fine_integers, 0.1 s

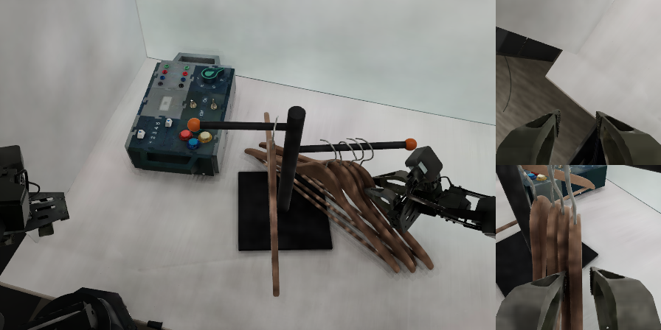R 369 -187 146, 49 71 -51, 82 -57 0, 22. L 150 437 186, 6 30 -95, 51 -83 -24, 39. Camera -88 5 835, 56 8 -82, 14 -99 0
36904,-18682,14613,-21163,-11098,-12006,2214,15037,43743,18639,-27542,-7363,-1951,3921

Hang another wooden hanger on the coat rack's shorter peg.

36882,-18680,14609,-21163,-11091,-12005,2098,15312,43973,18348,-27630,-7262,-1762,4022
